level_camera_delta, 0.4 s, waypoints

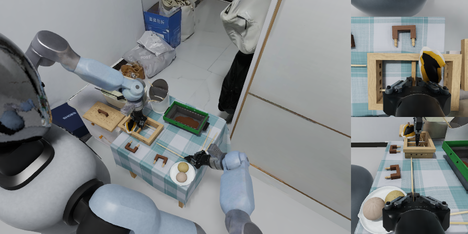R 45 975 514, -65 64 40, 53 0 85, 4. L -196 977 701, -1 100 0, -85 -1 53, 10. Camera 1001, 0 78 62, 100 0 0

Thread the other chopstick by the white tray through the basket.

R489499506500499500496 L500499499500500500490
